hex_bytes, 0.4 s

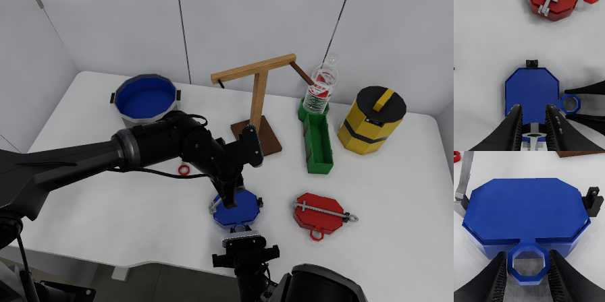R 33 688 202, -12 50 86, 99 0 14, 31. L 25 557 268, 40 91 6, 16 0 -99, 17. Camera 716, 0 85 53, 100 0 0

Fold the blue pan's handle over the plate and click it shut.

8017F7800800800800FF09427FBA4F80A6FF7FFDE7
